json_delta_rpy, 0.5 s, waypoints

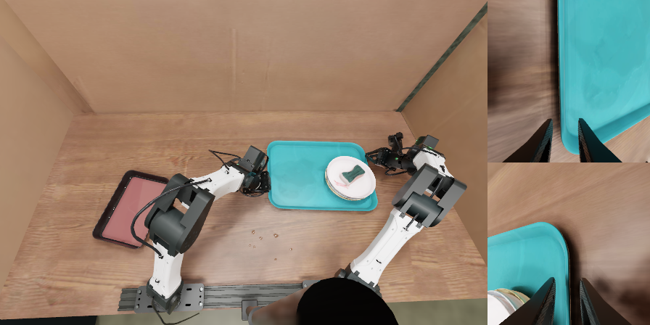R 480 -499 33, 58 41 -71, -7 -84 -54, 24. L 347 -64 44, 14 -52 -84, -4 -85 52, 24. Camera -1 37 847, 50 -2 -87, -3 -100 1

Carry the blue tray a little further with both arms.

{"right": {"position": {"x": 13.3, "y": 11.0, "z": -9.4}, "rotation": {"roll": -0.1, "pitch": -0.2, "yaw": -0.1}}, "left": {"position": {"x": 5.0, "y": -10.1, "z": -15.3}, "rotation": {"roll": 0.1, "pitch": 0.1, "yaw": 0.1}}}
